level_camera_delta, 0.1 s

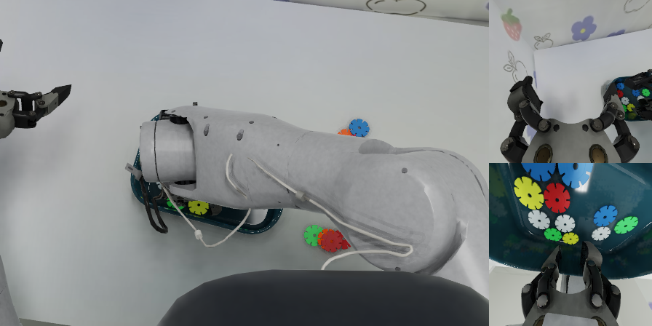R -75 980 132, 0 99 -11, 100 1 7, 36. L -304 802 286, 25 57 78, 95 2 -32, 121. Camera 1020, 0 98 19, 100 0 0

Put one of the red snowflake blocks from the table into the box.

R508453511504488501504
